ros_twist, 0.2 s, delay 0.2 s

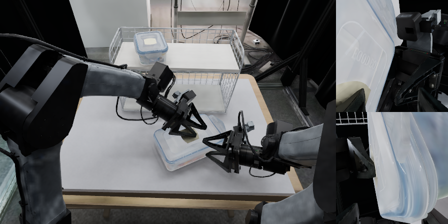R 227 -144 68, 39 88 -28, -13 -25 -96, 61. L 269 -108 100, -31 -84 -44, -15 -42 90, 53. Camera -72 -27 565, 66 1 -75, 1 -100 0

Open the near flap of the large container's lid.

right_twist: {linear: {x: -0.034, y: -0.010, z: -0.006}, angular: {x: 0.04, y: 0.06, z: -0.14}}
right_gripper: {position: 0.061}
left_twist: {linear: {x: 0.002, y: -0.002, z: 0.002}, angular: {x: -0.03, y: -0.01, z: 0.00}}
left_gripper: {position: 0.054}
